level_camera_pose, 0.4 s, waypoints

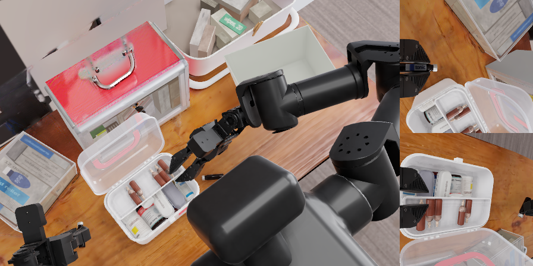R -56 1180 419, -55 78 -30, -63 -16 76, 20. L -285 1135 252, 9 89 45, 97 -19 17, 15. Camera 1305, 0 91 41, 100 0 0
R486795355445578470437484576020 L429784313509589545597481517015

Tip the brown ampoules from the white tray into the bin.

R485797354445578470437484576004 L429784313509589545597482517000
